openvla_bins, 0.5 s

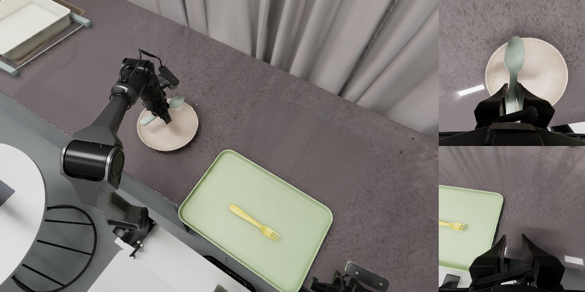R 285 305 643, 26 -16 95, 91 36 -19, 29. L -186 -105 877, 2 31 95, 60 75 -26, 16. Camera 802, 0 -46 -89

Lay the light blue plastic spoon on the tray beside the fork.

128 128 128 128 128 128 77 152 130 123 128 128 100 0
